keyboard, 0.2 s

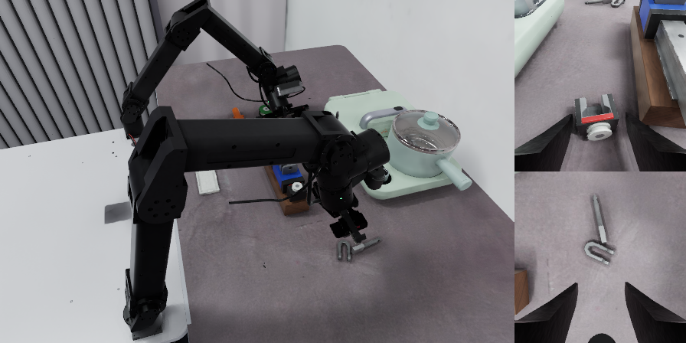R 160 567 412, 25 97 6, 26 -1 -96, 45. L 96 661 794, 33 50 -80, -92 0 -38, 52. Camera 687, -1 71 70, 100 1 0

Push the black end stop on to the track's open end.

R> x1 L> d4 f5 s9 x1
